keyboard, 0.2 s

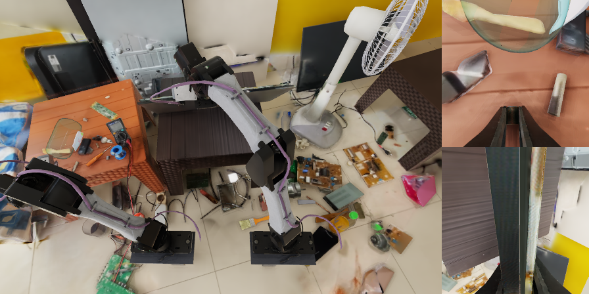R -67 581 560, -6 82 57, -10 -57 82, 18. L -632 815 389, -14 67 73, 97 -6 23, 11. Camera 828, -2 85 52, 100 3 0

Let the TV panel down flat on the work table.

R> x12 L> f2 x11
